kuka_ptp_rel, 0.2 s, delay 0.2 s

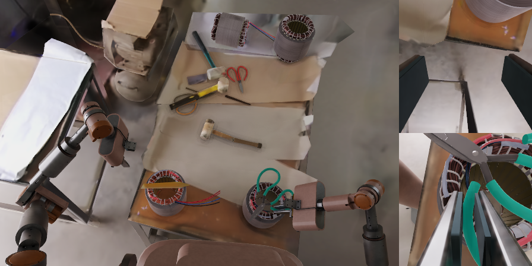R joints 110 -64 -98 -113 69 104 -48, 304 -215 183, 7 61 -79, 100 -10 1, 8. L joints -124 -68 126 -112 -53 115 35, 443 308 210, -4 -19 -98, -100 0 5, 56. Camera -12 50 1329, 45 1 -89, 7 -100 2

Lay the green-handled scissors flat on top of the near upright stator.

R: PTP_REL {A1 -0.69, A2 0.13, A3 0.05, A4 -0.08, A5 -0.15, A6 -0.43, A7 -0.53}
R: GRIP(0.0)
L: GRIP(56.0)
